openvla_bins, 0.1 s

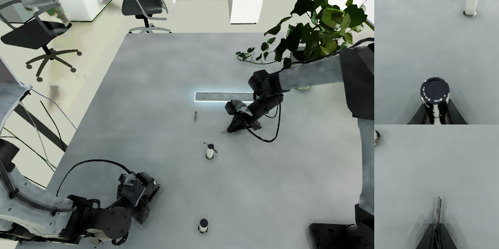R 161 17 685, -66 60 44, -27 -74 61, 5. L -98 182 552, 58 -29 76, 78 49 -40, 14. Camera 565, -3 -62 -78

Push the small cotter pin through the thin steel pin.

128 126 128 128 130 128 0 128 128 128 128 128 128 0
